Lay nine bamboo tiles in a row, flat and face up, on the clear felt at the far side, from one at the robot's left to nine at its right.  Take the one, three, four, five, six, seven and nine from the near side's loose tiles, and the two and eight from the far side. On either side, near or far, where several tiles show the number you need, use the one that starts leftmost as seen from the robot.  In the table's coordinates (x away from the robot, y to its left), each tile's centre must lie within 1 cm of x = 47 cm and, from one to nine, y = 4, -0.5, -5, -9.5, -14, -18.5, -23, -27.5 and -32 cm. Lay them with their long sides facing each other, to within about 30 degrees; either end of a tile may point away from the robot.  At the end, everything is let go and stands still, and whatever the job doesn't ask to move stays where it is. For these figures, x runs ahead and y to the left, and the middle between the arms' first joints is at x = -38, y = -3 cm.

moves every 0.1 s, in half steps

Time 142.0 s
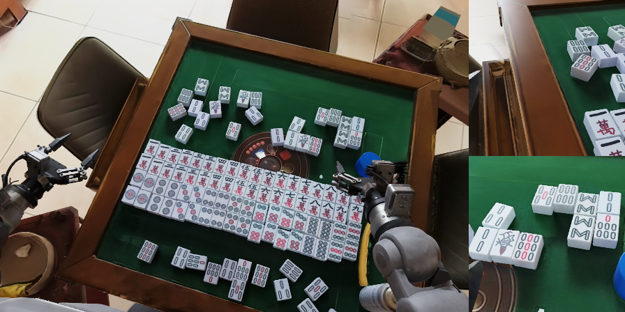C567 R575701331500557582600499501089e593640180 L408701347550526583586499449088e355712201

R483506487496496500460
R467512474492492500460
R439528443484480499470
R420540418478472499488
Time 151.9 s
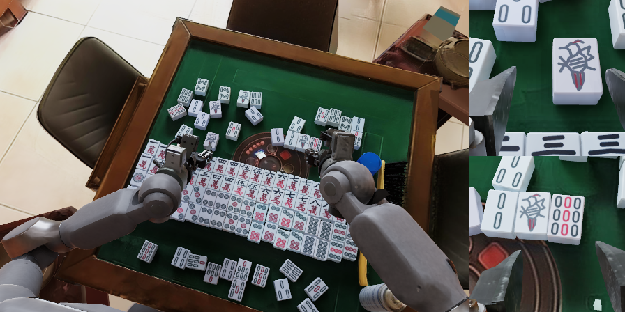C567 R562720346505578562600500493044e596643218 L480738362524563574595500470053e379720282

R633476449518496499500 L524534503
R629476451520496501500e501516368 L502514506e489476527
R625476452520496501500e492518381 L502504500e482466537
R600482465514498501500 L496496504
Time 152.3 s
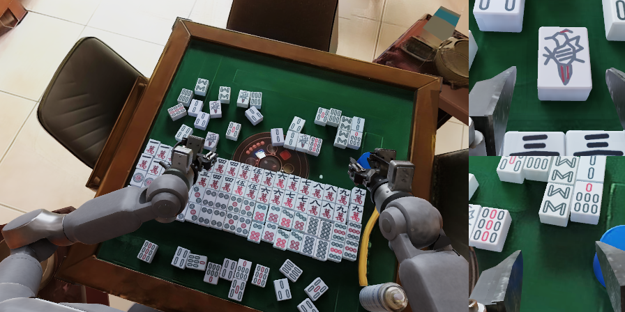C567 R586715337501569572600500498044e596647194 L481741362523563574596500470053e379717287

R569488476508500500500
R533492490 Le493482518
R512498497 Le495482518
R502498500 L500496504
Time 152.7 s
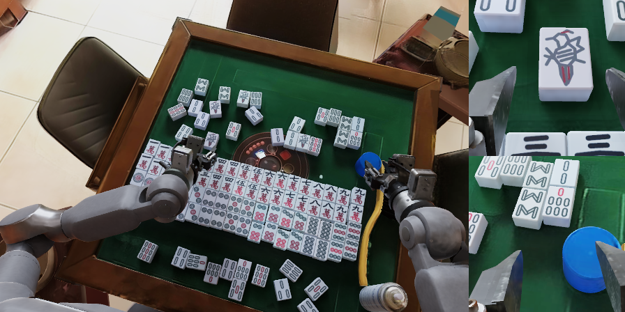C567 R593714335501567574600500498044e595649189 L481741362523563574595500470053e378714289

hold
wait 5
L511508521
L522518541500502500500
L514528535
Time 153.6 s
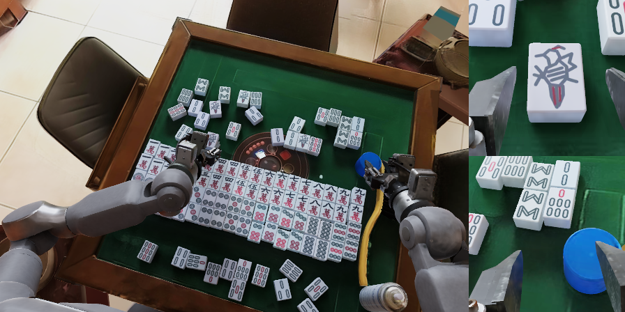C567 R592714335501567574600500499044e595649189 L484743367524563574595499469053e380713291

L503534520e493480520
L502532506e489478517
L496524504
L498516502
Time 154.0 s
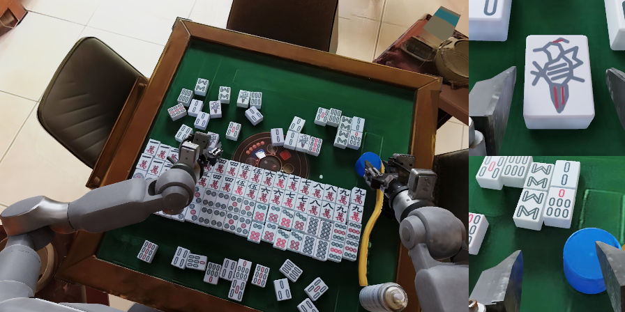C567 R592714335501567574600500499044e595649189 L485748369524563574595500469053e379711293

L498510500
L498504500500500500469e491486510
L498502500500502500469e491482514
L498496502502502502478
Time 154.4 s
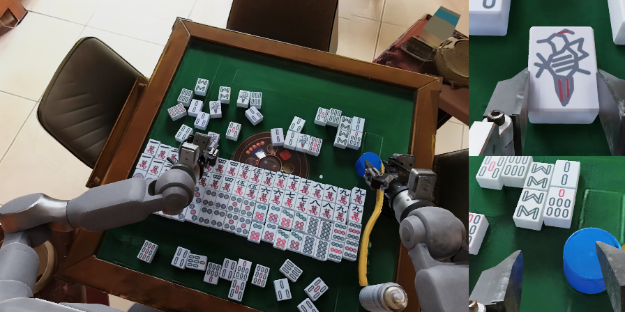C567 R592714335501567574600500499044e595649189 L485750368524563574595500469035e379709294

L498494502502500500488
L500480500500500500488
L500466500500500500488
L502454502
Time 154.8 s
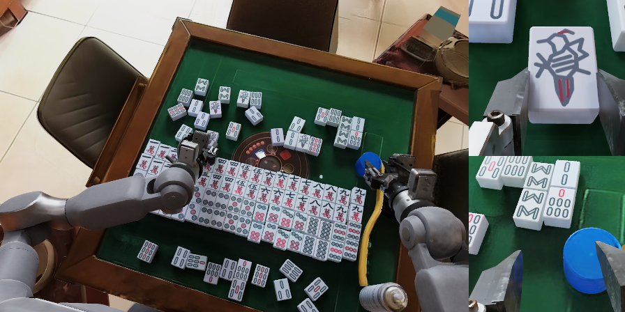C567 R592714335501567574600500499044e595649189 L484746368523564574595501469035e379708296

L504456502e497476520
L504472502e495478518
L500486504
hold
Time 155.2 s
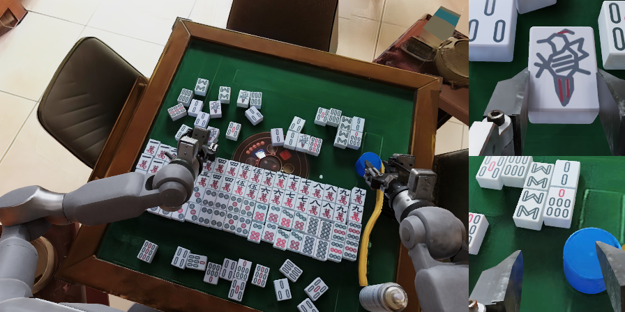C567 R592714335501567574600500499044e595649189 L485742369524563574595500469035e379705298

hold
hold
L500486508
L501474514502500498490
L503464560508498496490
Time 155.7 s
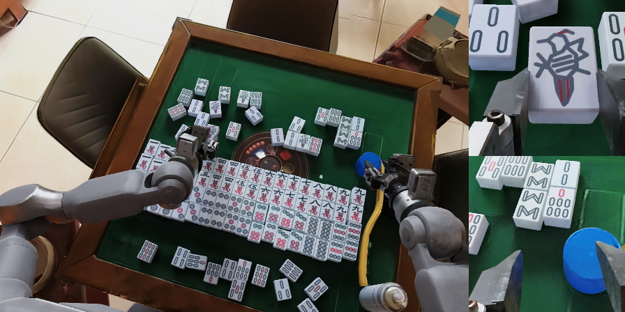C567 R592714335501567574600500499044e595649189 L485739371525562574595500469035e379704299

L503464598512498497490
L495476630512496499490e514464533
L495488640508496498490e520464533
L498496644504496500490
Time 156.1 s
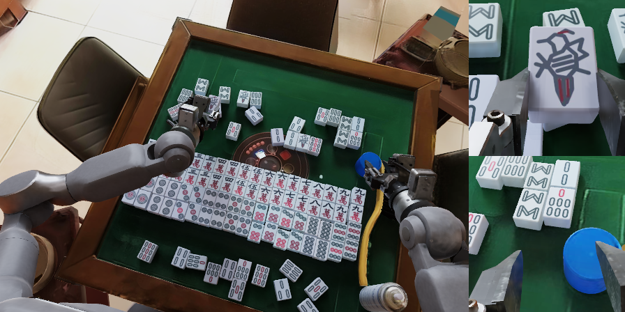C567 R592714335501567574600500499044e595649189 L486734396526556578595499469035e384698305

L505502642
L523506637496494504490
L537512632490492505490
L556522607490494503490
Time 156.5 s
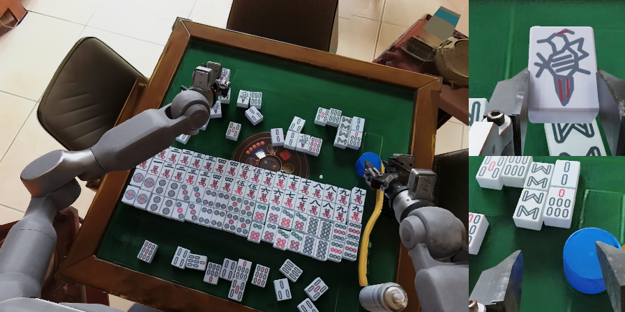C567 R592714335501567574600500499044e595649189 L494735419524559577596499470035e399692313

L555534589490494503490
L525550549494496504490
L493554522498496504490
L481550509e508498500
